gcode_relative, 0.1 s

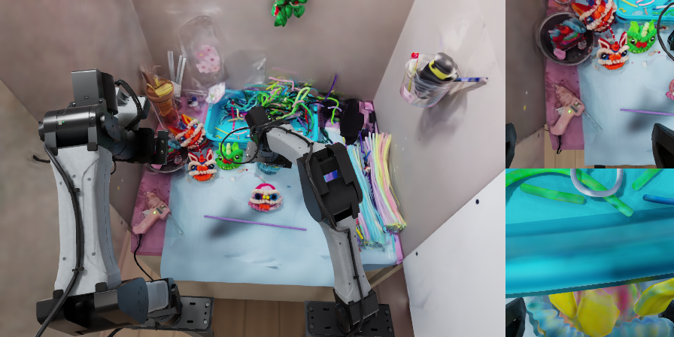R 459 -22 25, 33 -5 -94, -13 -99 0, 95. L 277 260 320, 49 0 -87, -1 -100 -1, 98. Camera -106 1 860, 54 3 -84, 4 -100 -1

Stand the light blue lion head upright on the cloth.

T1 G91 G1 X-0.3 Y-0.1 Z0.4 A-0.1 B0.1 C-0.1 S89.6
